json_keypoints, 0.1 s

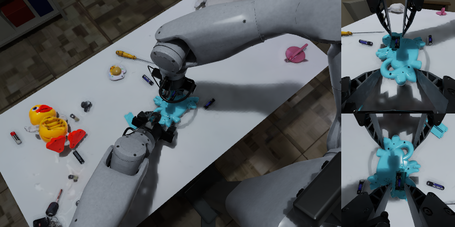R 427 -49 56, -2 1 -100, 92 39 -1, 27. L 392 36 12, 28 -66 -70, -92 -39 0, 76. Camera 211 157 747, 23 -20 -95, -66 -75 0
{"right": {"points": [429.7, -50.2, 176.2, 405.8, -58.2, 56.5, 449.1, -40.0, 55.9]}, "left": {"points": [358.3, 114.9, 95.3, 347.3, 16.9, 11.6, 436.2, 54.2, 11.8]}}

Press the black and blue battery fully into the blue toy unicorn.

{"right": {"points": [431.8, -50.0, 181.1, 408.6, -57.6, 61.2, 452.5, -39.2, 61.0]}, "left": {"points": [358.3, 114.9, 95.3, 365.9, 24.8, 11.7, 417.5, 46.3, 11.8]}}
